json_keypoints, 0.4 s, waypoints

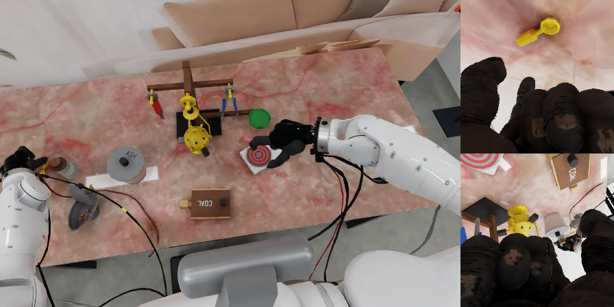R 359 -173 229, -38 67 -64, -87 -50 0, 49, tips 0 -115 204, 1 -179 202, 8 -122 130, 21 -121 123, 31 -118 111. L 551 562 52, 63 -30 -71, 43 90 0, 31, tips -9 121 189, -10 168 192, -1 122 125, 9 123 120, 18 125 100. Camera 78 -32 914, 40 -7 -91, -17 -99 0
{"right": {"points": [404.9, -252.8, 306.2, 389.1, -155.5, 229.6, 329.1, -190.1, 229.3], "thumb": [-0.4, -115.1, 203.5], "index": [0.7, -179.4, 202.2], "middle": [8.3, -121.9, 129.6], "ring": [21.2, -120.6, 123.3], "little": [31.4, -118.1, 111.2]}, "left": {"points": [474.6, 598.1, 138.0, 561.4, 585.0, 52.3, 539.6, 539.1, 52.3], "thumb": [-8.9, 120.5, 189.2], "index": [-10.0, 167.7, 192.1], "middle": [-0.9, 121.8, 125.4], "ring": [8.7, 123.0, 119.7], "little": [17.7, 124.9, 100.4]}}

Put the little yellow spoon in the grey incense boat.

{"right": {"points": [405.0, -252.9, 306.1, 390.2, -154.8, 229.5, 328.0, -190.8, 229.2], "thumb": [-0.2, -114.9, 203.6], "index": [0.9, -179.1, 202.2], "little": [31.5, -118.0, 111.4]}, "left": {"points": [477.5, 597.3, 137.4, 563.7, 583.7, 51.4, 542.5, 539.1, 51.3], "ring": [8.8, 123.0, 119.9], "little": [17.7, 124.8, 100.5]}}
